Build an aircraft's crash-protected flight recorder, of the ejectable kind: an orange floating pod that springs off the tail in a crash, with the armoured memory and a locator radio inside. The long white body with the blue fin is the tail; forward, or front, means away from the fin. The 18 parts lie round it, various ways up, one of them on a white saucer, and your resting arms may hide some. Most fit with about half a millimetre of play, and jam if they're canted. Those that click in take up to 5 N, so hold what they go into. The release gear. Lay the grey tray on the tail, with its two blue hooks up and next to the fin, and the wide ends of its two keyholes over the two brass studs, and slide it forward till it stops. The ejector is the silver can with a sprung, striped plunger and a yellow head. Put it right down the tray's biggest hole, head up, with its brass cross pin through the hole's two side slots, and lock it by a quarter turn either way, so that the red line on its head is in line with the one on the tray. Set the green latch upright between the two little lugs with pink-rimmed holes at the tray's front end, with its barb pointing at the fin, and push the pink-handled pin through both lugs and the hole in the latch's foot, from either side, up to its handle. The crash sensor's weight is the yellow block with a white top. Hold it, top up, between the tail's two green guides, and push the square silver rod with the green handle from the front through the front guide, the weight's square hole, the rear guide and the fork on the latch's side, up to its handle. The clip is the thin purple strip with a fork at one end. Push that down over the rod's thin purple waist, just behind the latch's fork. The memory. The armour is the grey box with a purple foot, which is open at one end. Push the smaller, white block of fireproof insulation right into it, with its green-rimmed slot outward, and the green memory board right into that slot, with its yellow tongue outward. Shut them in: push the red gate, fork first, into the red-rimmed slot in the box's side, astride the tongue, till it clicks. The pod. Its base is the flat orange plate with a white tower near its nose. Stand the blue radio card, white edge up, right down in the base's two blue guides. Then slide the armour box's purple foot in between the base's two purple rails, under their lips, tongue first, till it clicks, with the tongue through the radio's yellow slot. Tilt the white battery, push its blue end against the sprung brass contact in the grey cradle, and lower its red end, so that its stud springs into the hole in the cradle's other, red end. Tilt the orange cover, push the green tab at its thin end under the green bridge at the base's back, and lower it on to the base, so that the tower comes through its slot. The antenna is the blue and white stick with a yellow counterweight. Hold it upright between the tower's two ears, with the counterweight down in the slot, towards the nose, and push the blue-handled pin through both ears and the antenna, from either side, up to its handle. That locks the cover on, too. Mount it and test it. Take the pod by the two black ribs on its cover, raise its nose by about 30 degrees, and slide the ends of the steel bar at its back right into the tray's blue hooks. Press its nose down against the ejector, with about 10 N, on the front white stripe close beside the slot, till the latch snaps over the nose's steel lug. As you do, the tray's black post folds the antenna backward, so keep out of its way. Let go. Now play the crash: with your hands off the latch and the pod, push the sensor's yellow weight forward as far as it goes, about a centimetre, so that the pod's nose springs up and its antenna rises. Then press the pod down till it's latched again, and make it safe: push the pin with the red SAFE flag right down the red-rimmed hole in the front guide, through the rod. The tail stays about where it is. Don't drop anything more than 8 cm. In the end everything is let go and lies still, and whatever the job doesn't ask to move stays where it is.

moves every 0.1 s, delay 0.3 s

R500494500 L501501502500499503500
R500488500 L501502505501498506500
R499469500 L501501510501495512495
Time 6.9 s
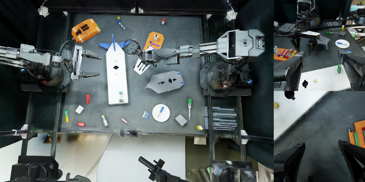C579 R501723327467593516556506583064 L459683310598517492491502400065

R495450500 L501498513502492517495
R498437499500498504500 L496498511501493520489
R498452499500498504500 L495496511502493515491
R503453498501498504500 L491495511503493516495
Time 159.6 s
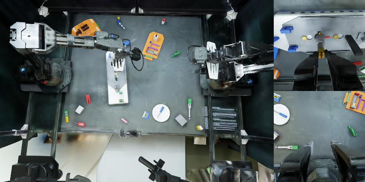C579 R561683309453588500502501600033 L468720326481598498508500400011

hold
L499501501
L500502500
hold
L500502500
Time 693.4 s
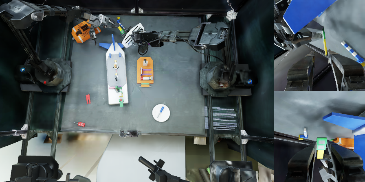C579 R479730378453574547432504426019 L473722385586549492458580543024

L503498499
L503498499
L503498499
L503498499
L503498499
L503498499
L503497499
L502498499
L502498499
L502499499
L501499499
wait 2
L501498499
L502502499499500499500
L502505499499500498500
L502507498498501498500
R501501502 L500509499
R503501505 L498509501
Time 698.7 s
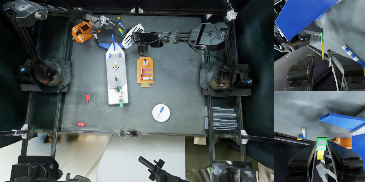C579 R479730377453574547433504426019 L475724384587547489461582543024

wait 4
L497501500502499501500
L495502499503499503500
L496500500503499502500
L498499500
hold
hold
L500498500
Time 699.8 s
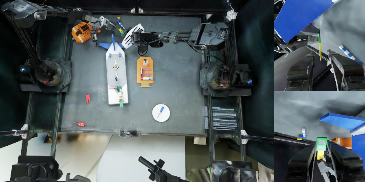C579 R479730377453574547433504426019 L474725384586549491459580544024

L501498499
hold
hold
hold
L500498500500500500476
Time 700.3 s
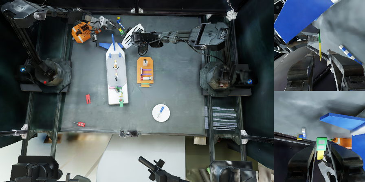C579 R479730377453574547433504426019 L474725384586550492459580544024

L500499500500500500476
L500500500500500500490
hold
hold
hold
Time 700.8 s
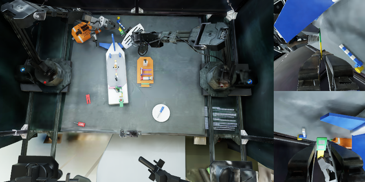C579 R479730377453574547433504426019 L474725384587549492459580544002

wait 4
R501500500500500499516
R500500501500500500516
R500500500500500500510
hold
hold
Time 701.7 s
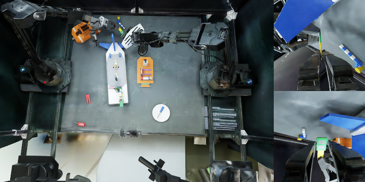C579 R479731377453575547433504426028 L474725384587549492459580544002

hold
R503495498
R506491495
R511483490
R515477486
R511483488
R505491490
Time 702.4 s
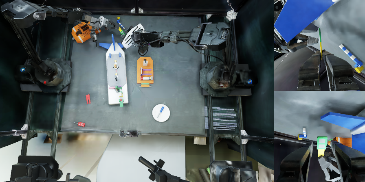C579 R480729377453574547432504426034 L474725384587549492459580544002

R502498493
R502500494
R502499495
R501499495
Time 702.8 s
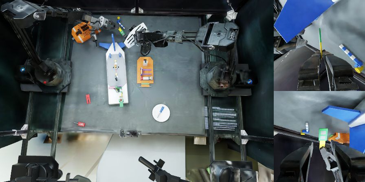C579 R483724375453574548432504427034 L474725384587549492459580544002

R501499495
R501499495
R501499495
R501499495
R501499495
R500499496
R500500497
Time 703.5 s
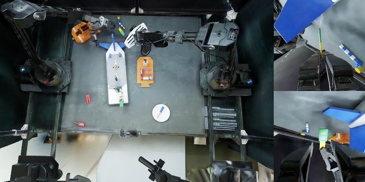C579 R483724375453574548432504427034 L474725384587549492459580544002

hold
hold
hold
R504496501499501503500
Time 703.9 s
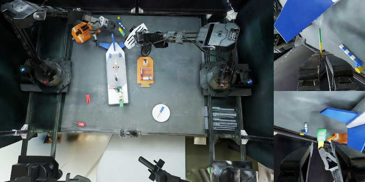C579 R483724374453574547432504426034 L474725384587549492459580544002

R508493501497502506500
R519487503491505514500
R528481507486508521500
R537480511482510524514 L500497500
R541483510480511525514 L500493500
R542490508477511525516 L505482499502503501498
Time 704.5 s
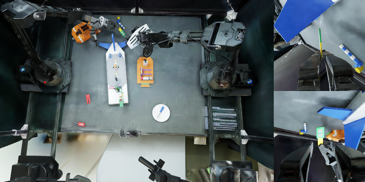C579 R487721372446572544431492428034 L474725384587549492459580544002

R542494507475511524510 L510472499504506502498
R542501505475509521509 L525469497511515503498
R542506504474509520505 L538470493517522505498
R541511503473510520500 L547474488521527507498
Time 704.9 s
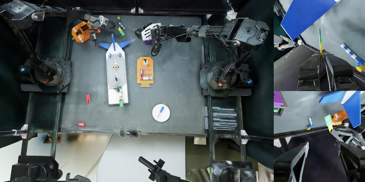C579 R500714374429561535431453445053 L473722383586551491458579545002

R540513503471510519500 L550477487523529508498
R538516502470510519500 L550483486525528510498
R536518501469510518500 L550485485526527510498
R532524499469509515500 L551484486529524510498
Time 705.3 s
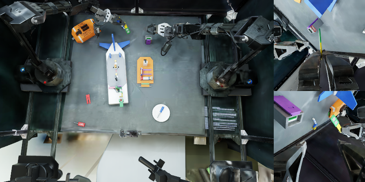C579 R514714375418551526443424470060 L485712381578559481468565569002

R529525499470508514500 L552485487531522509498
R521521499478506510500 L550486489531519507498
R514518498485504506500 L548487491531516505498
R507515498490502502500 L536494495523510503498
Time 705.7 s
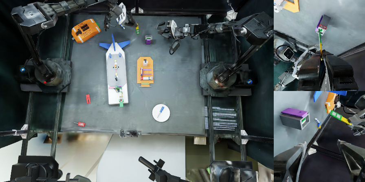C579 R526717375410539520461408503060 L502707375563575480488536593002

R504513498492502500500 L526501497516506501498
R504512500493502499500 L515503502508503499498
R504512500494502499500 L508501504504501498498
R504512501495502500500 L506497504503500498498
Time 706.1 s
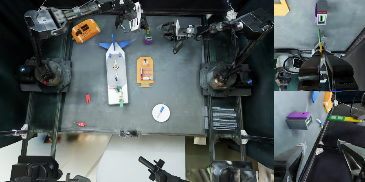C579 R529719375408534518468406515060 L515705370555583493504506600002

R505512501495503500500 L505497502
R504511501495502500500 L505498501
R504512501495502499500 L504498501
R504512500495502499500 L504498501
